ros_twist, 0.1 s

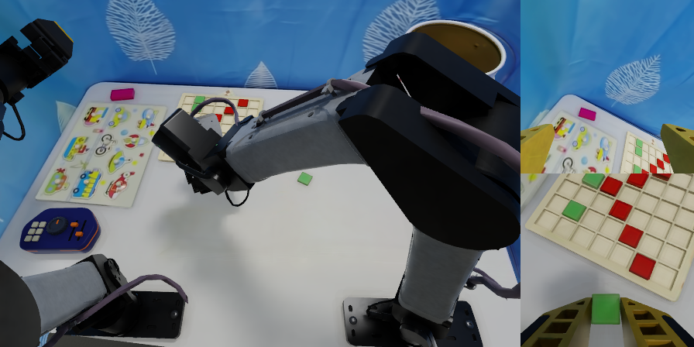R 265 105 45, 57 23 -79, 37 -93 -1, 23. L 350 374 254, 95 9 -29, 20 -89 41, 94. Camera -79 -21 555, 55 5 -84, 4 -100 -4

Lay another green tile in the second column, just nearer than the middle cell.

right_twist: {linear: {x: 0.116, y: 0.088, z: -0.013}, angular: {x: -0.01, y: 0.05, z: -0.44}}
right_gripper: {position: 0.017}
left_twist: {linear: {x: 0.000, y: 0.000, z: 0.000}, angular: {x: 0.00, y: 0.00, z: 0.00}}
left_gripper: {position: 0.094}
